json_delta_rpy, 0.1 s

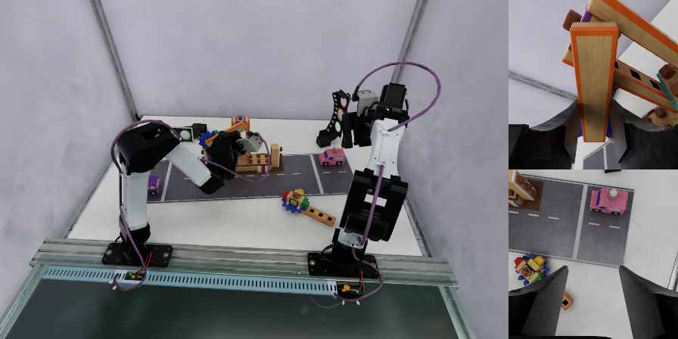R 291 -339 240, 75 21 -63, 26 -97 -2, 61. L 382 74 179, 100 -3 8, 6 -50 -86, 31. Camera -459 -83 819, 72 5 -69, 6 -100 -1

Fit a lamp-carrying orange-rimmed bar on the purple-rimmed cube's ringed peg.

{"right": {"position": {"x": 0.2, "y": 3.2, "z": -4.7}, "rotation": {"roll": -0.9, "pitch": 0.6, "yaw": 1.1}, "grip": 0.69}, "left": {"grip": 0.55}}
